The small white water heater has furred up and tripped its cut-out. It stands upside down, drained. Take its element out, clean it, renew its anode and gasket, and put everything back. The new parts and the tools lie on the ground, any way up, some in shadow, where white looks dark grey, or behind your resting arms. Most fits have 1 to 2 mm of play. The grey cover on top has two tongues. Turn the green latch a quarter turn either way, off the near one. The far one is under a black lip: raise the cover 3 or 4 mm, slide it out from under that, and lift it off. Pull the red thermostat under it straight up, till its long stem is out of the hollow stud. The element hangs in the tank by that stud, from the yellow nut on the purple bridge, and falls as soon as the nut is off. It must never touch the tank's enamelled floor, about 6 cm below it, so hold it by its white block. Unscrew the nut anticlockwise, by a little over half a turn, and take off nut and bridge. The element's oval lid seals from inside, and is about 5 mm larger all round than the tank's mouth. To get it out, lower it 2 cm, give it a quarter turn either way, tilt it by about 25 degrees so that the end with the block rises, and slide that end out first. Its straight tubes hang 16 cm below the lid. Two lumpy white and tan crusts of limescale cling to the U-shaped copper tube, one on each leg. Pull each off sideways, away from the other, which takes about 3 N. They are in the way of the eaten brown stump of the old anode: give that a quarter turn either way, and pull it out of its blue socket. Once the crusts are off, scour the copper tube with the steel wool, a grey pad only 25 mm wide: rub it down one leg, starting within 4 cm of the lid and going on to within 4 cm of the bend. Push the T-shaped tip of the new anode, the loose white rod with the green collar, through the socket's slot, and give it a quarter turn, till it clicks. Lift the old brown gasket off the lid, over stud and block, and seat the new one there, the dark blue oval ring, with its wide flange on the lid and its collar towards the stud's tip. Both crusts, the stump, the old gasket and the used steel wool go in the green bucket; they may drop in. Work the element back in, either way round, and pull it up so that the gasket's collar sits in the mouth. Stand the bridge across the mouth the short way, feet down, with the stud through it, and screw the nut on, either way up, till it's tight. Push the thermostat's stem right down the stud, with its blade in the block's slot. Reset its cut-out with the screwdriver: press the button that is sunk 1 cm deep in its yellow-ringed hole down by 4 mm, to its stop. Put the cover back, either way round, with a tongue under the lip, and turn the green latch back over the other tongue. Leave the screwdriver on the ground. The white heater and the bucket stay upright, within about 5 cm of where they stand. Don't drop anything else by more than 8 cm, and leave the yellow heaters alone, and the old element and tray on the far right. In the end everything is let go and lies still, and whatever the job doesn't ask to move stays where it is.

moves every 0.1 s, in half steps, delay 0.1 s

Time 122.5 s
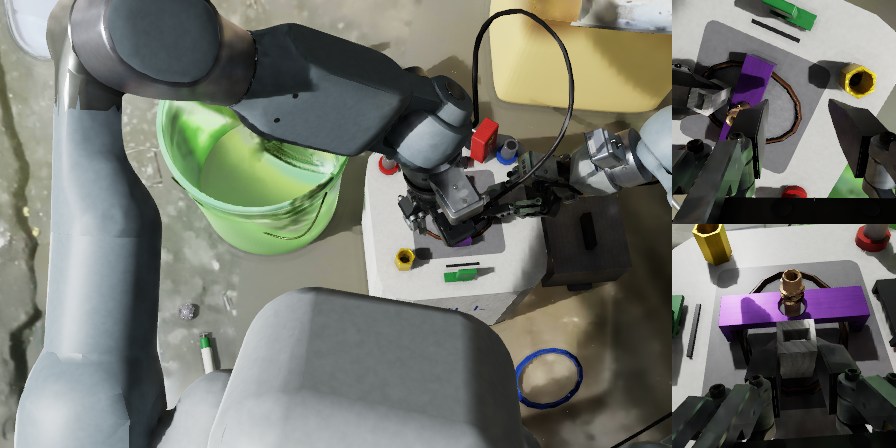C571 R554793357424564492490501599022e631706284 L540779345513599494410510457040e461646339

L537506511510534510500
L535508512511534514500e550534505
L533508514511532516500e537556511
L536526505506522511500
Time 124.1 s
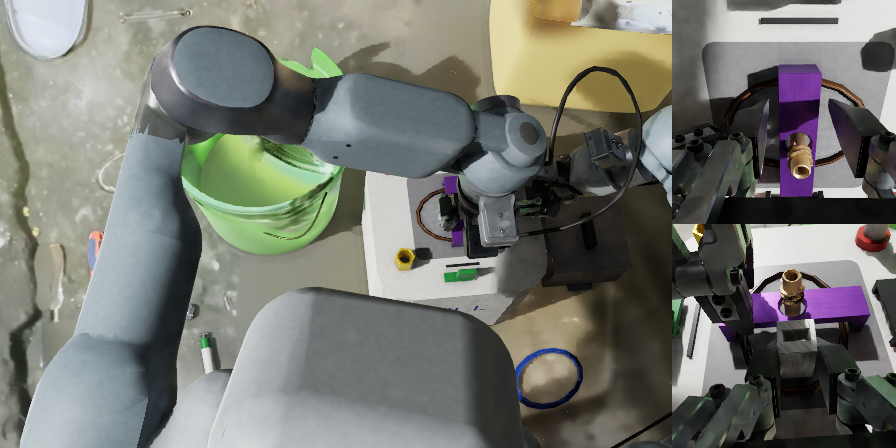C571 R554793357424564492490501599022e631706284 L549794350498600503401498489040e468679344

L501514496
L502506500500500500460
L500502502500500500460
L500502500500500500472
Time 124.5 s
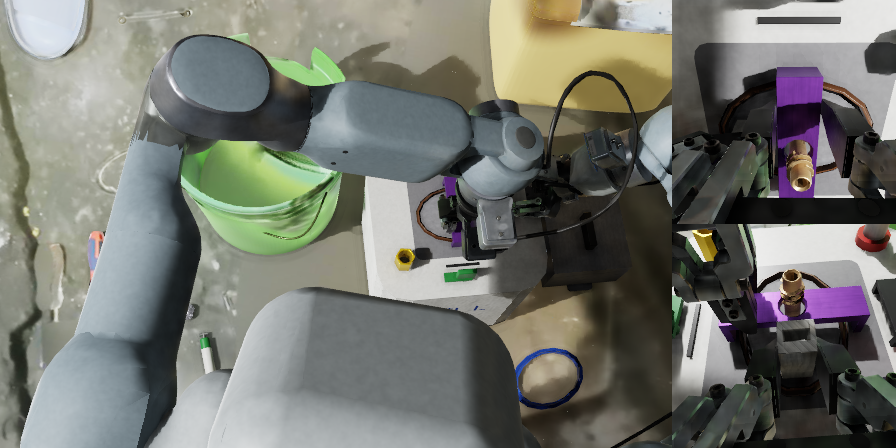C571 R554793357424564492490501599022e631706284 L549795349498600502401498489027e467683344

L500502500500500500474
L500502500500500500474
L500502500500500500474
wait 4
L502476498
L502452498
L503434504
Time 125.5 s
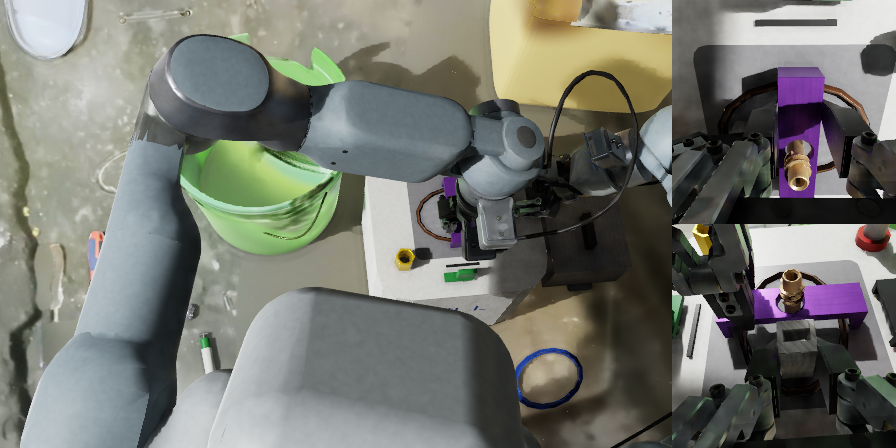C571 R554793357424564492490501599022e631706284 L548792348498600502401498489027e466681344

L503430506
L474446503e460474503
L445468500e438482506
L455486500
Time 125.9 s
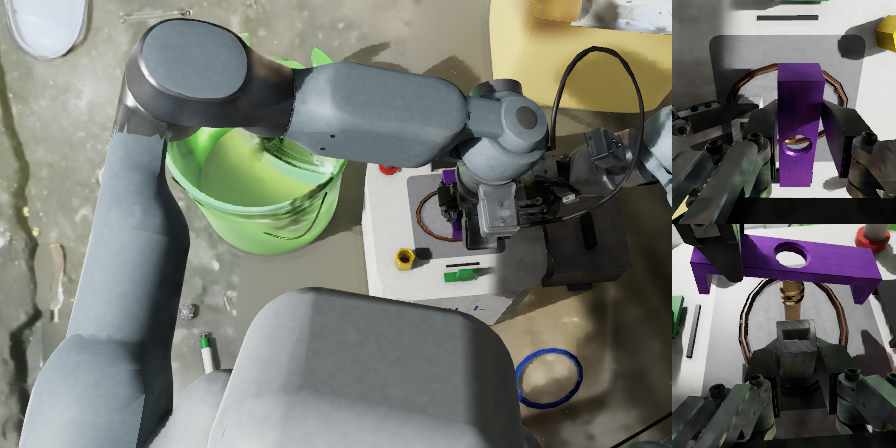C571 R554793357424564492490501599022e631706284 L543783349498600502401498488027e461676345

L457492500
L441496501
L421498505
L453498501
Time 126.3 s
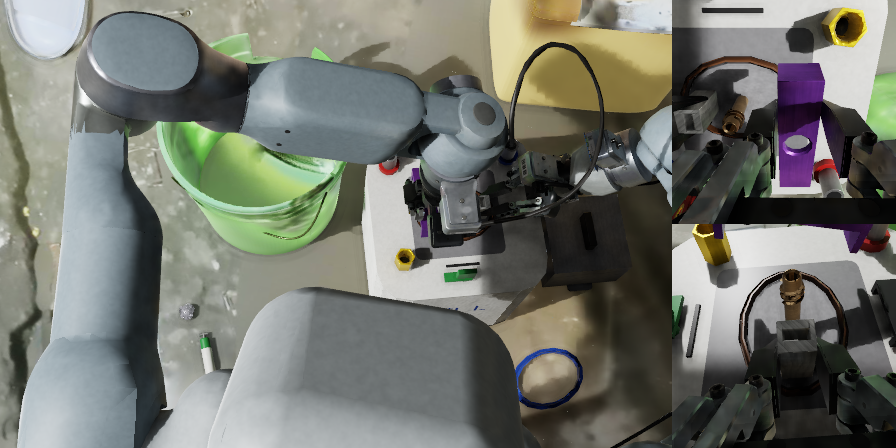C571 R554793357424564492490501599022e631706284 L534782349498600502401499488027e452675345

L463520499
L459540500e477504498
L459538498500500502490e479504498
L479534496
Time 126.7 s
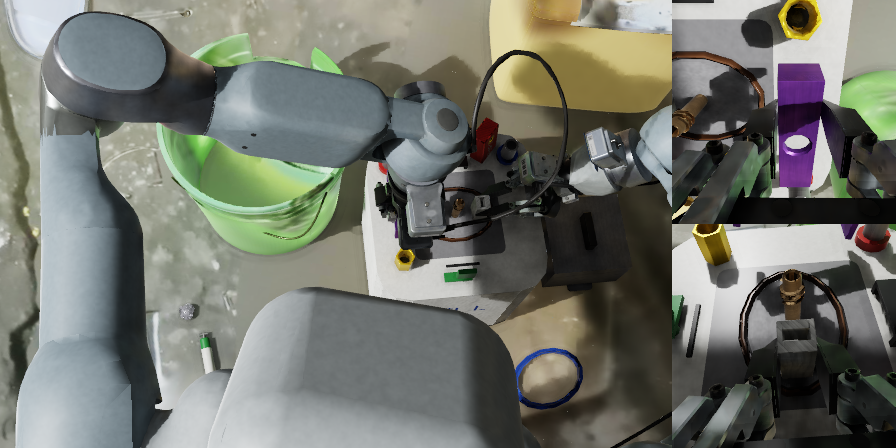C571 R554793357424564492490501599022e631706284 L524788349498600503401498489027e445676344

L498538498
L498538498
L498528500
L496514503500500502515
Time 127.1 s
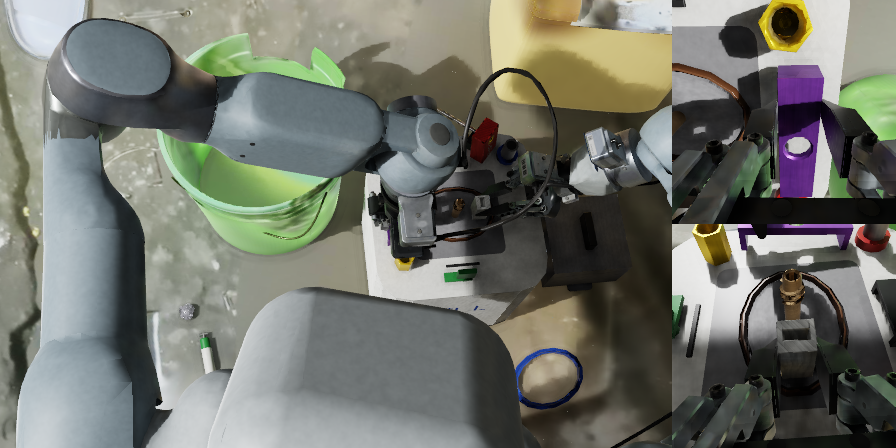C571 R554793357424564492490501599022e631706284 L525794349499600503401499489027e445678345

L496506503500500502515
L496502501500500502513
hold
hold
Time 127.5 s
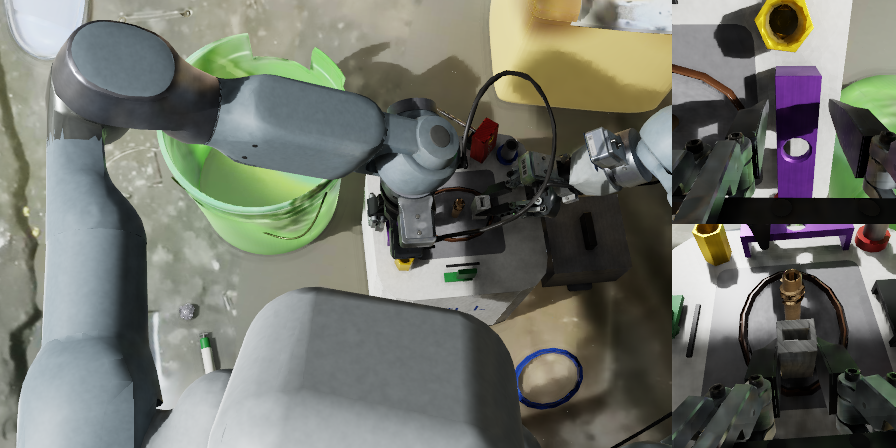C571 R554793357424564492490501599022e631706284 L524795349498600503401498489040e445678345

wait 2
L500472502
L500446502
L505436505e483472497
L505444503
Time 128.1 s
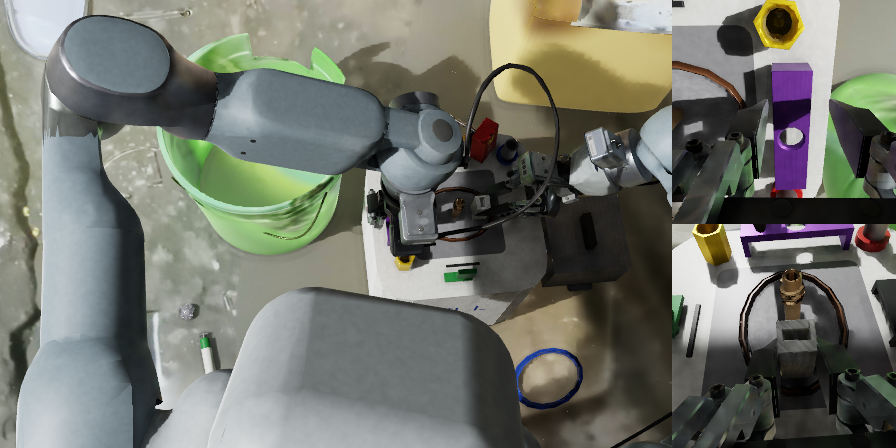C571 R554793357424564492490501599022e631706284 L524788349497600503401497489040e444676344

L504468499
L502486502
L500496500
L500496500
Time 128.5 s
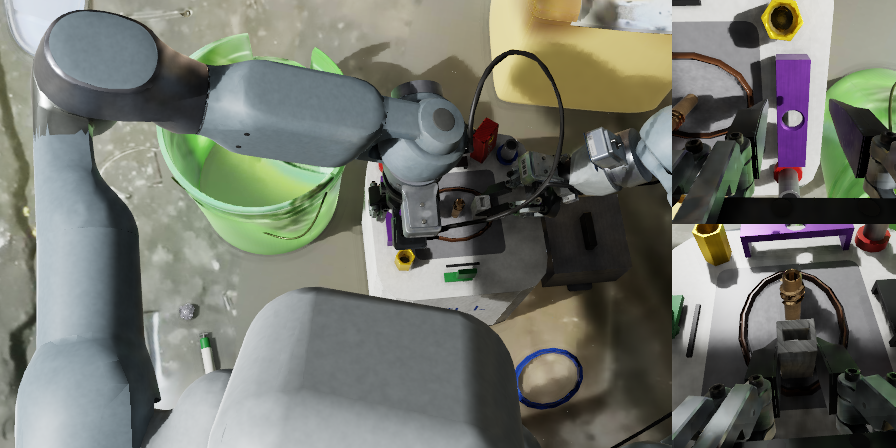C571 R554793357424564492490501599022e631706284 L524784349497600503401498489040e440674344

L500496500
L500496500
L500496502
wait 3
L494496501496488489500
L488492500492478477500
R500508500 L482492499491472473500
R500518500 L486492492491474473500
R498524500 L489490494491474473500
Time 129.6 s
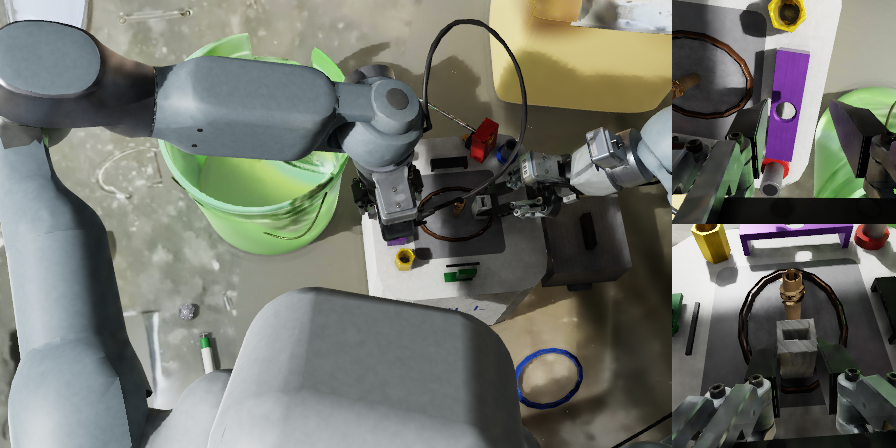C571 R555794357424564492490501600022e630706284 L522782350515599499405514472040e426676340

R496526501500498502490 L487488496489472474500
R491516498500514502490 L489486498489472474500
R486508492500532500490 L490486500489472474500
R484500483500538502490 L490486502489472476500
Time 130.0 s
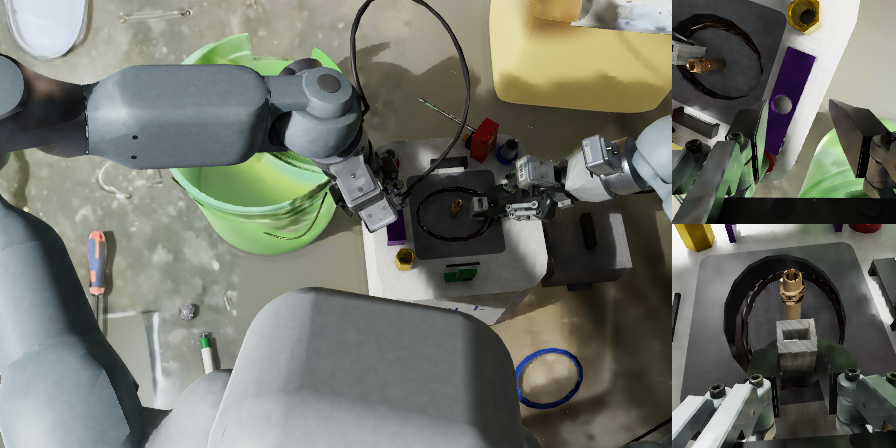C571 R555799358424565502502500600022e632707280 L520778350534594496417528452040e410680333

R476494480500536502490 L491486504489472476500
R474494482500536502490 L493484503489472476505
R477492486501536504490 L491484504487472476505
R479494486500536502490 L493482505487472476500
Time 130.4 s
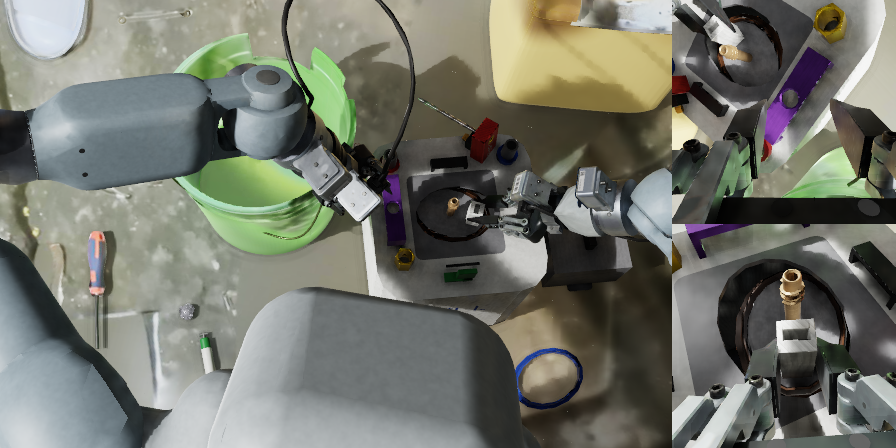C571 R553799357427564524531500595022e638705267 L518775352551586498435537434044e398684324

R481496487500536502490 L493482505489472476500
R479494488500534502490 L493480505489472476500e451526446
R481496487498536502490 L491480504489472476500e455524445
R482494489500536502490e504510458 L491480506489472474500
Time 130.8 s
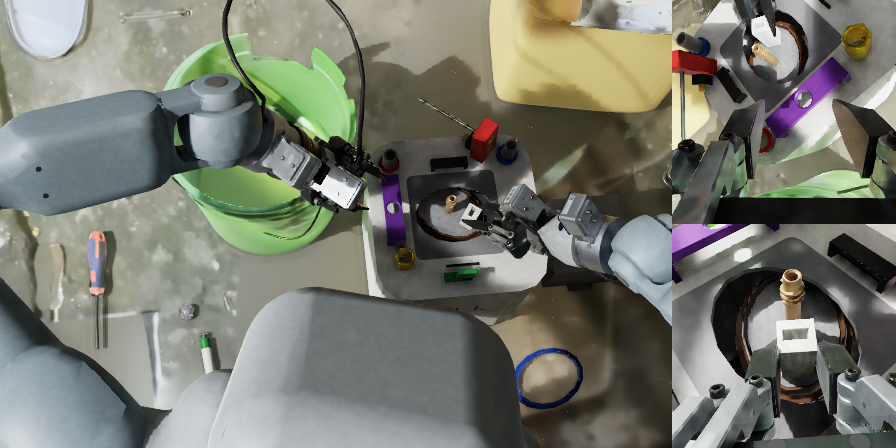C571 R552799356437565543556499583022e641704258 L517770354565576504457541420045e389688314

R482494489500536502490e501514461 L491480504489472476500
R482494489501536504490 L491480504489472476500
R484494491501536504490 L493478503491472475500
R486496490500538502490 L491480504490472478500
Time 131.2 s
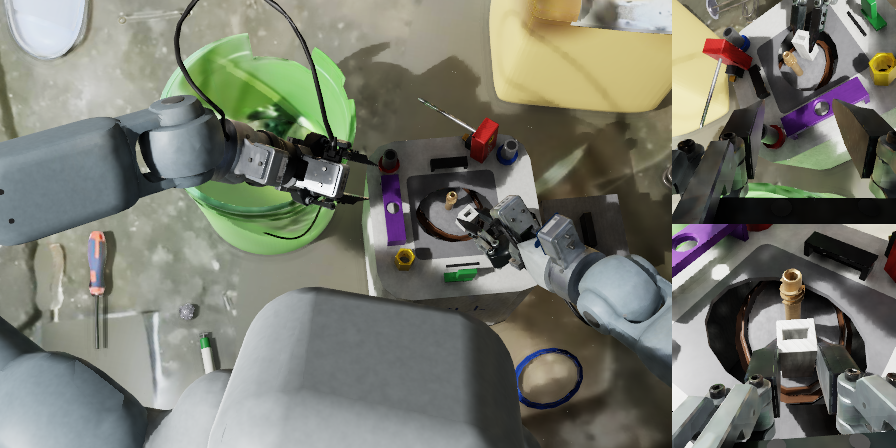C571 R551799356451564559577499564022e641707253 L515765357576563514483541411045e382689304

R482494493500536502490 L492480501490472478500
R476492492501536504490 L493480503490472478500
R478492494500536502490 L490482502490472478500
R479494496498536502490 L491480504489470476500
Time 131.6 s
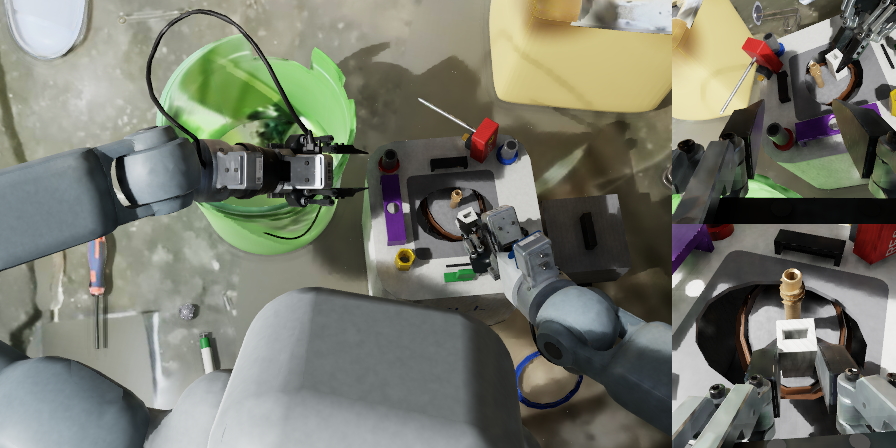C571 R551799356471564571592498539022e638714252 L513759359582551527508536407045e378689297

R478492500496536503490e467564506 L491480504489470476500
R482490501494536501490e459570510 L493480505488472478500
R482488503494536501490 L493478507488472478500
R484490503496520503490 L493474507490472478500
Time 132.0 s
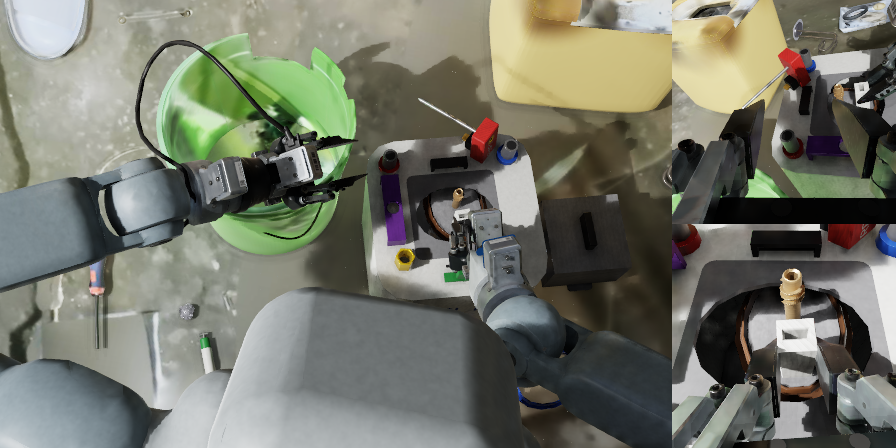C571 R550798356492568573599498513022e632724254 L512754362582539542534525409045e375689292

R484492501 L493476505489472476500
R498496500 L493476505490476478500
R498496500 L493482503491480483500
R498496500 L494484503493484487500
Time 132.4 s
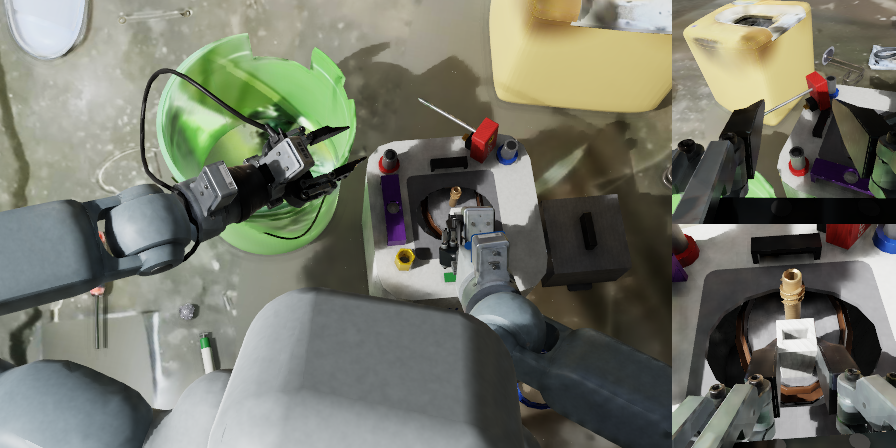C571 R549798356492568573599500511022e630727255 L510749364578530554553513416045e374690289

R498496500 L500490498496490491500e498510490
R498496500 L496494499495492493500e498510490
L494494501494490491500
L493490503494488491500
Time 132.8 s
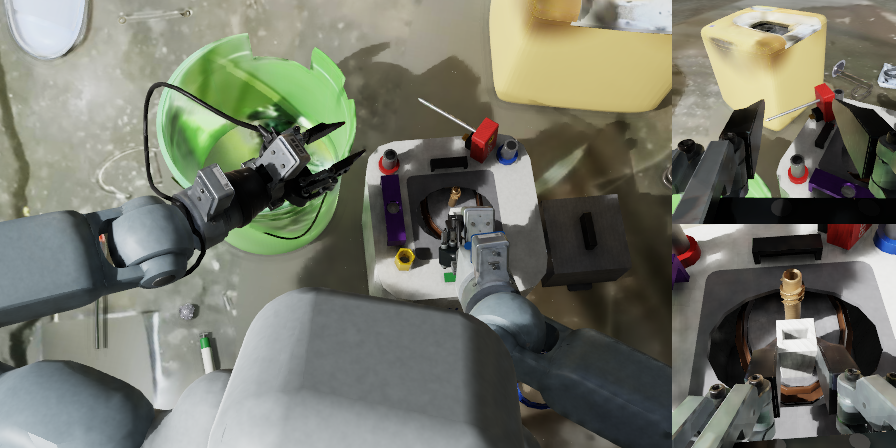C571 R548798356492568573599500511022e630727255 L509746365576527559560506420045e374691288

L494490501494486491500
L496490501497490493500
L501498496497496496500
hold
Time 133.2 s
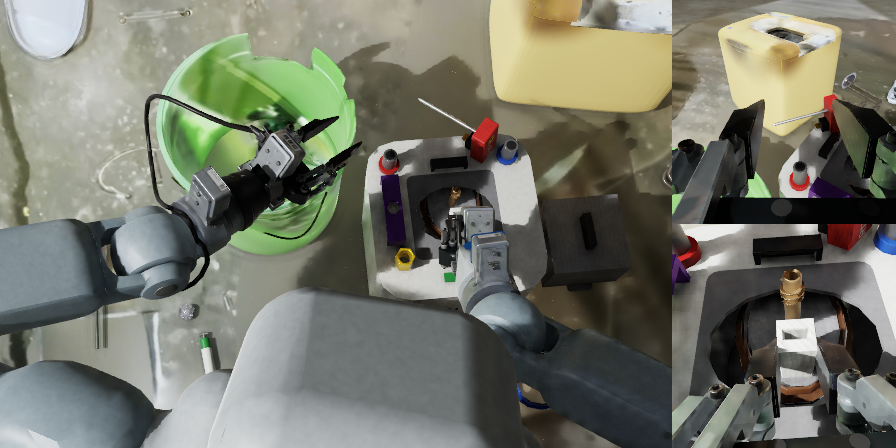C571 R548798356492568573599500511022e630727255 L507744366573525564566501425045e374691288

L501502496
L501502496
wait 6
R499498504496500499490
R499494506489500498490
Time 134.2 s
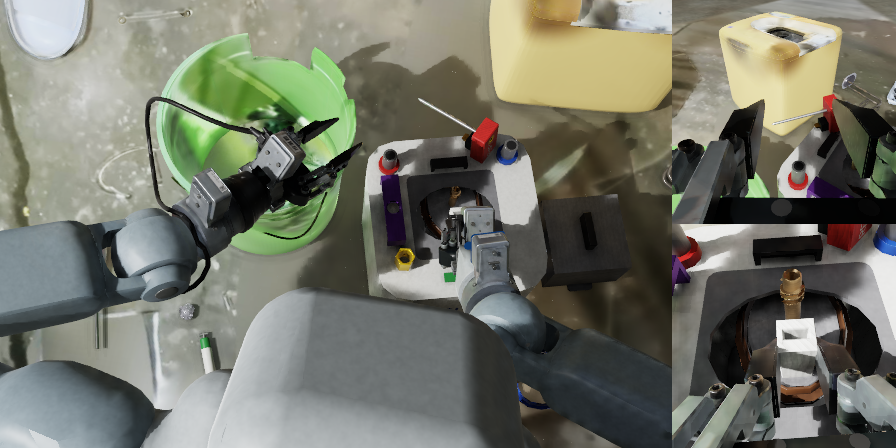C571 R549798355493569572599500511022e630727256 L508745365573525564566501425045e374691288

R496488511488500500490
R494484513488498500490
R496488511490498500490
R494488511492500500490
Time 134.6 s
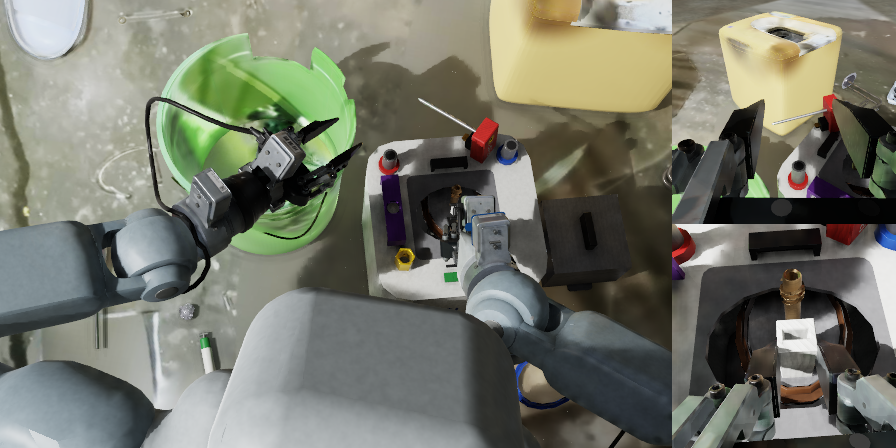C571 R549797357493576565599500511022e629727259 L508745365573525564566501425045e374691287

R495492507489500498490
R495492507490500500490
R500492510490500500490e500484535
R500492508489500498490e501480538
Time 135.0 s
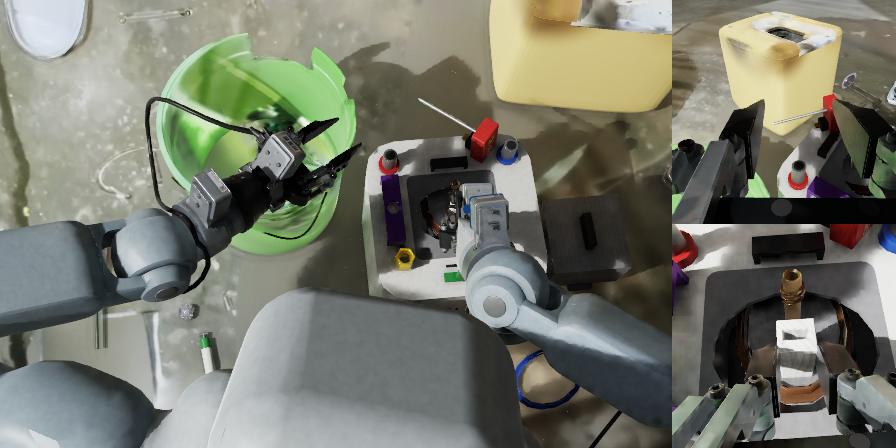C571 R548796357493581559599501511022e628727263 L508745365573525564566501425045e374691287

R500492510491500498490
R495494507489498498490
R497496505487498498490
R500492510487500498490e500472545
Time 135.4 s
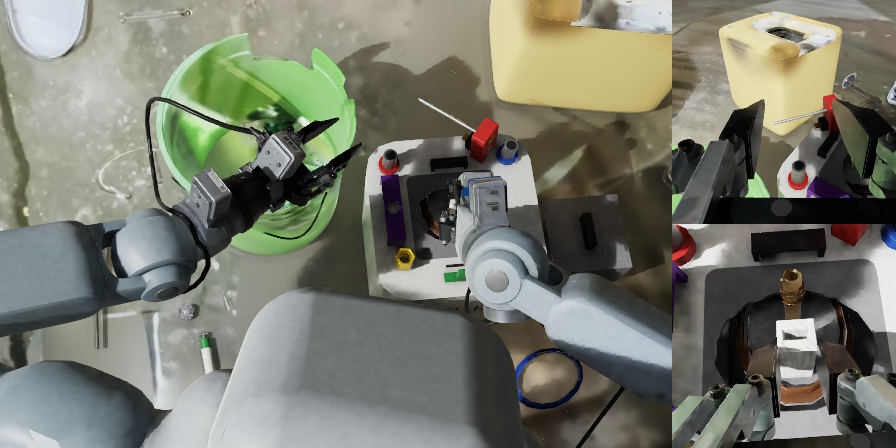C571 R548795357494585552599500511022e628724269 L508745365573525564566501425045e374691287

R500492508487500498490e501464549
R502490510489500496490
R499494506487500498490
R497498505487500498490e498470541
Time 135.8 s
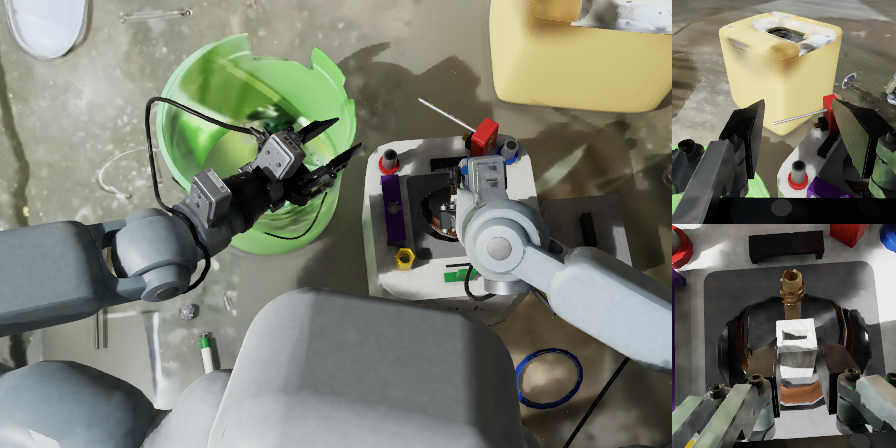C571 R548794357495590543599501511022e628719277 L508745365573525564566501425045e374691287

R501496508487500498490e499458547
R503494507487498496490
R503496506493498497490
R499498504
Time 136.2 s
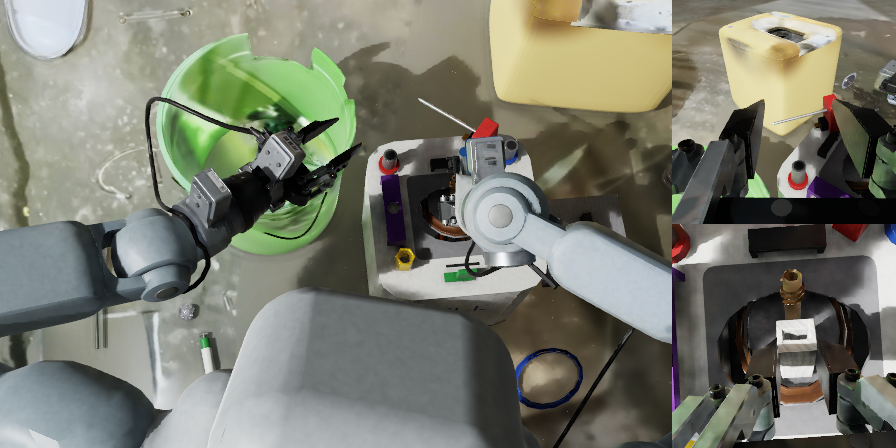C571 R548793358496593536599500511022e628715282 L508745365573525564566501425045e374691287

hold
hold
R498494490
R499486482496500501490
R499482476e514462510
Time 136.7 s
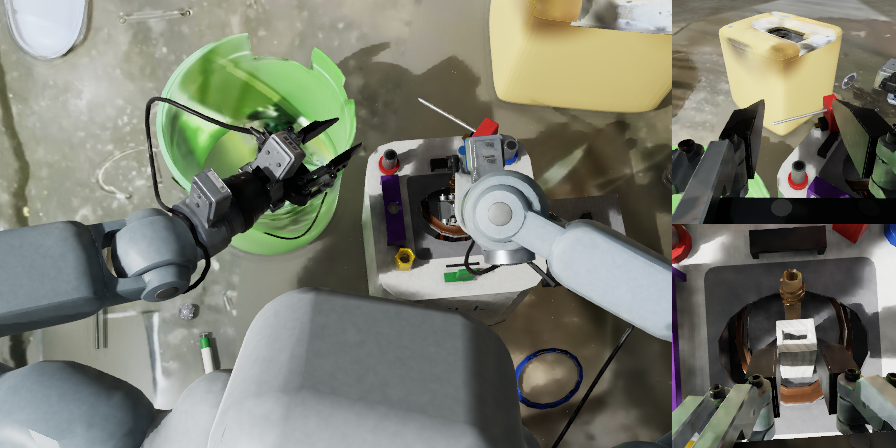C571 R548792356495594535599501511022e628713283 L508745365573525564566501425045e374691287

R503478481498500500490e516454511
R506478478498500498490
R504480477496500501490
R502486477502500502490e515470495
